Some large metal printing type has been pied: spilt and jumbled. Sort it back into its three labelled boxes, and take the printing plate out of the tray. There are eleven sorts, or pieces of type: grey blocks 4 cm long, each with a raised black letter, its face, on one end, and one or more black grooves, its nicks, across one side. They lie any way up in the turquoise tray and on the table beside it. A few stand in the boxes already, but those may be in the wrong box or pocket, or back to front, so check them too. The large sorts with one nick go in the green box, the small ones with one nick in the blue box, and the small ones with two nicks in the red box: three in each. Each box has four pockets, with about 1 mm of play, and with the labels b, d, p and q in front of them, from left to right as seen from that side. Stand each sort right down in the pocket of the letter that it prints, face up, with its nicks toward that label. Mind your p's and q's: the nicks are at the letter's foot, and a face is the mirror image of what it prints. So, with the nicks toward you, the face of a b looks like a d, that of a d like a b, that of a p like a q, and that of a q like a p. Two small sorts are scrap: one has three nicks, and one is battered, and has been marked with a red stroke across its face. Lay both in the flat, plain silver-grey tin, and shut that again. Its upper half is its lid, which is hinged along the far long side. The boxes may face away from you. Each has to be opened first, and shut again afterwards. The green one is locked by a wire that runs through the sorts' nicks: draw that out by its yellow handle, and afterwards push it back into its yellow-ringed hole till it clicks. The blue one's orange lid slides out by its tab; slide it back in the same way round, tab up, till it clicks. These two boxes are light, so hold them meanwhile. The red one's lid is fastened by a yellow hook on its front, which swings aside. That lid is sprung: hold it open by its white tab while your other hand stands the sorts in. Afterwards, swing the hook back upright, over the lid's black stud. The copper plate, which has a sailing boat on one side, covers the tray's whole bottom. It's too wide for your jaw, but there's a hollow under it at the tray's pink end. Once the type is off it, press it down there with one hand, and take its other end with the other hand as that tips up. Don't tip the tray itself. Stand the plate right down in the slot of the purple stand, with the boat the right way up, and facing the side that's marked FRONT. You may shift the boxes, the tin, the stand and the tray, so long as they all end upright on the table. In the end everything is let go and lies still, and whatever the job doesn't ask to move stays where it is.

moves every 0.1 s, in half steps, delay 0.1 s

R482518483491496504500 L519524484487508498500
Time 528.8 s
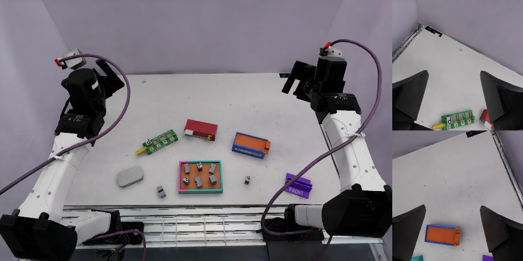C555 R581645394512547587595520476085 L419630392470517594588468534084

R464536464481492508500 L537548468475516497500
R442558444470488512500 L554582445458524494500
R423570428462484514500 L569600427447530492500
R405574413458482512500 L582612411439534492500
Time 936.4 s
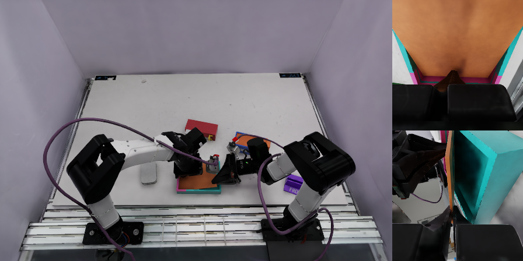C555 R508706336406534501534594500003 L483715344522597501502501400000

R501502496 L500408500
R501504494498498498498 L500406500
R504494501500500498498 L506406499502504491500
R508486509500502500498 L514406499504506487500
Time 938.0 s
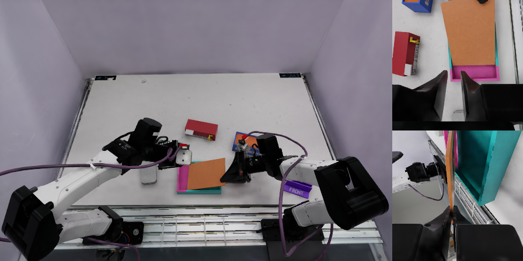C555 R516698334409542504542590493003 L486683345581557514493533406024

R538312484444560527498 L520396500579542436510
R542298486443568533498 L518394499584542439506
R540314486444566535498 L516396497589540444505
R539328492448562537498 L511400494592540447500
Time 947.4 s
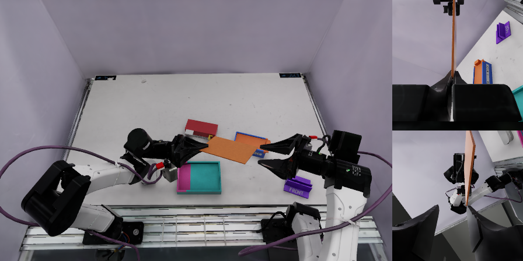C555 R539641330418527551499588452044 L504658343599492486500585448003

R490340478528512497500 L631564501429504534498
R491354483522512498500 L650584505417504543498
R497398496514512499500 L653596511415498553498
R503428507508512498500 L653596509415496557498
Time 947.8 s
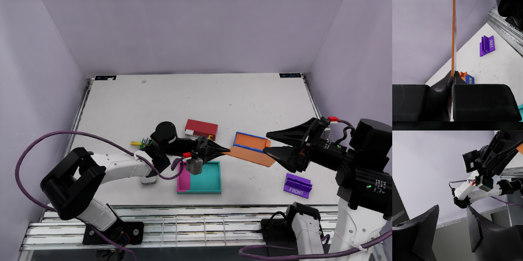C555 R537616325421518559502596472044 L525663341598499478485568429003

R507466513500508500500 L649594501419494563498
R507486515496506501500 L646594496421496566498
R507496513494504501500 L644594494426494568498
R504502509494504501500 L641590493432496568498
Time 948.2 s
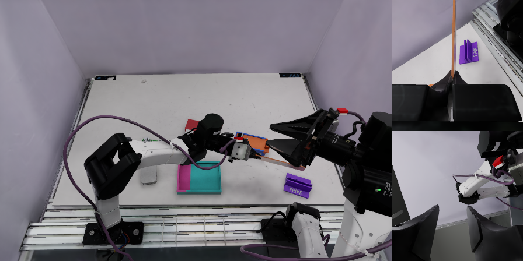C555 R537609325423516561502597476044 L551672342595515474470537412003

R503500507496504501500 L636570496446496555498
R503500507 L630548497459498543498
R503500507 L577552497470498532498
R503500506 L532560496477496527498
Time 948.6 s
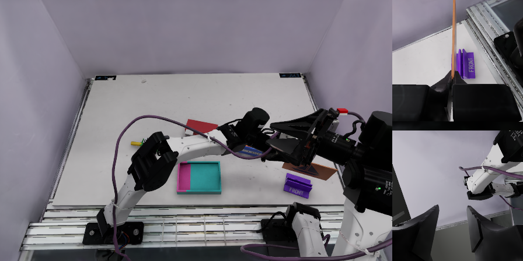C555 R537609325423517562501597475044 L577678342591528469464512407003

R501500504 L493558495482496522498
L489540496487498515498
L492522502489498508498
L494518501491498506498
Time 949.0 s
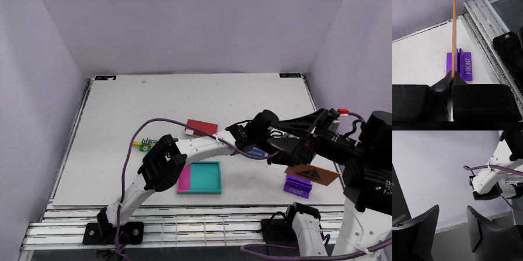C555 R538609326424518563500596473044 L579683341589533468464504407003

L494516501493498505498
L494516501493498505498
L494516501493500505498
L496516499495500505498
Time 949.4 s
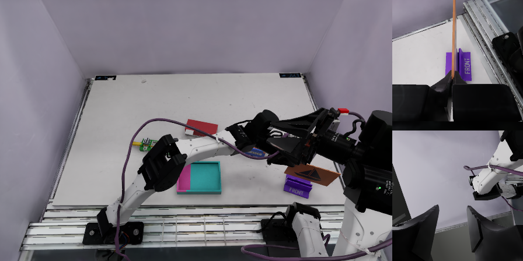C555 R538609326424517563500596474044 L579683341589533468465503406003

L496514499
L498508500
hold
hold
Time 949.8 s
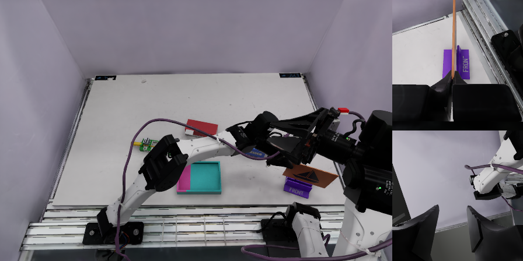C555 R538609326424517563501597474044 L579685341588535467465500406003

L498496500
hold
hold
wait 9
L502496500
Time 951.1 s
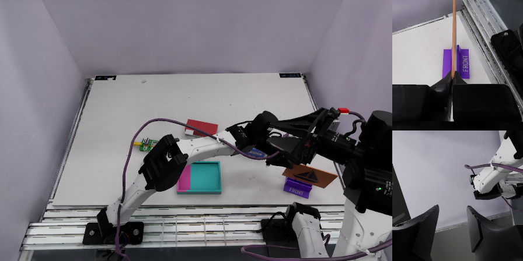C555 R537609326424517563501597474044 L578686341588535467465499406003

L502494500
L502494500
L502498502
L502500502
L502504502
L502508502
L502512502
L502516502
L502520502
L503524504
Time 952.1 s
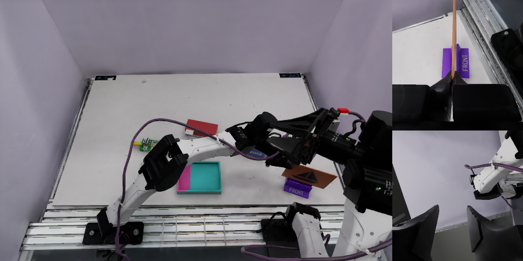C555 R537609326424517563501597474044 L578687341588535467465499406003

L503528504
L503530504
L505534503
L505538505
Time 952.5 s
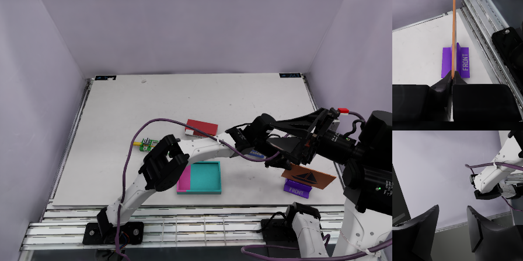C555 R537609326424517563501597474044 L578688340588534467465500406003

L505540505
L503544504
L503542504
L503540504
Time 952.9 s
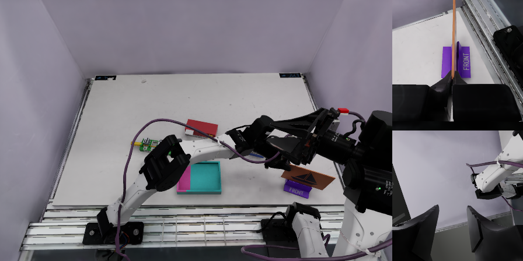C555 R537609326424517563501597474044 L578691341588534467465500406003

L503538504
L503538504
L503538504
L503532504
